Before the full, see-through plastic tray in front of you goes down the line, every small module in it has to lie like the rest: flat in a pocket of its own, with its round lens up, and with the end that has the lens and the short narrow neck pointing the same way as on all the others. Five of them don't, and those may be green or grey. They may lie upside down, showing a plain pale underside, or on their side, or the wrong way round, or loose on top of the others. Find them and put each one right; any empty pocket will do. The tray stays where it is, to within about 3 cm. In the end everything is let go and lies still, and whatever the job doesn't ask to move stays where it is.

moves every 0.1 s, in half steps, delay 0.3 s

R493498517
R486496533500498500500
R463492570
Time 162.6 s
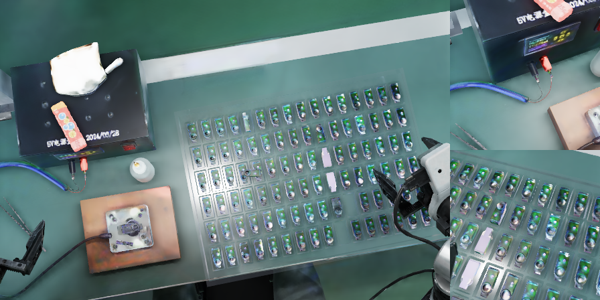C581 R567741288454557568585506552083e582736229 L432722264517557580598498481082e431714194

R445492596501500498500
R428500606498504499500
R422512602492508500500
R433524574488512499460
R448528549488514497460
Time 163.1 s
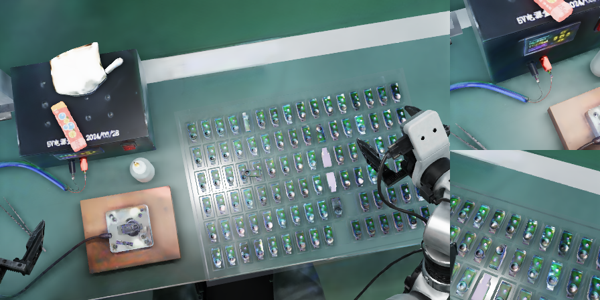C581 R557737304452554569584506554083e578735241 L432722264517557580598498481082e431714194

R468528524491512495460
R475518516493510496471
R477516508493512496483e520478504
R468518501490512497494e520478504
R460518486487508500500
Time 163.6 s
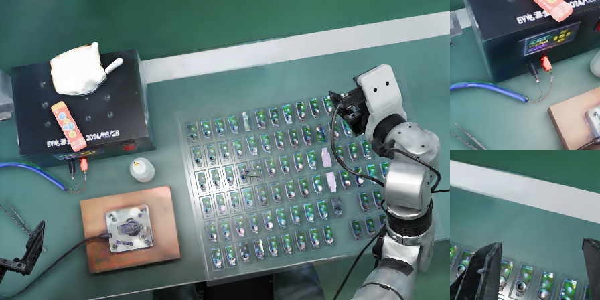C581 R547743315458559569588509546027e570735254 L432722264517557580598498481082e431714194

R464524481487508500500
R476528476488510499500
R483536472485512496500
R491546460482514491500
R497550451479514488500
